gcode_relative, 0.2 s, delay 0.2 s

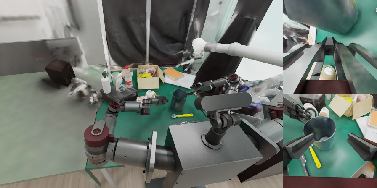R 560 -240 202, 45 59 -67, 80 -60 0, 83. L 578 -62 96, 50 -64 -58, -61 21 -76, 0. Camera -253 277 1004, 72 -9 -69, -13 -99 -1

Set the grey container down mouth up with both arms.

T1 G91 G1 X5.4 Y4.6 Z0.4 A-0.3 B-0.1 C-0.8 S82.6
